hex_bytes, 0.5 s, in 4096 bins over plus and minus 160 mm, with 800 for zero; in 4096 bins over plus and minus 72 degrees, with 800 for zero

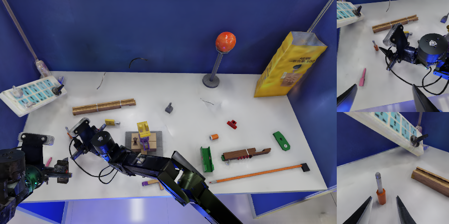R -281 792 397, -81 25 53, 55 1 84, 31. L -268 618 230, 6 69 72, 100 0 -9, 71. Camera 853, 7 84 54, 100 -8 0

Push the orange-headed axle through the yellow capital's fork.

7FA7FF7E47EA7FD809A398038007F97FC7FF7FD2DC
